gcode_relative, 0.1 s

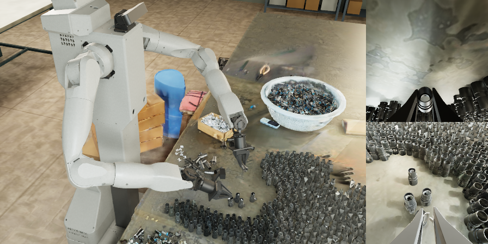R 662 -214 75, 84 30 -46, 36 -93 5, 14. L 663 42 44, 26 -34 -91, 80 60 0, 19. Camera 899 -1446 1310, -29 77 -56, 94 35 0

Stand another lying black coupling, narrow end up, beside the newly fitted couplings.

T1 G91 G1 X2.3 Y2.9 Z-3.1 A0.0 B0.0 C0.0 S9.9
T2 G91 G1 X0.0 Y0.0 Z0.0 A0.0 B0.0 C0.0 S15.2
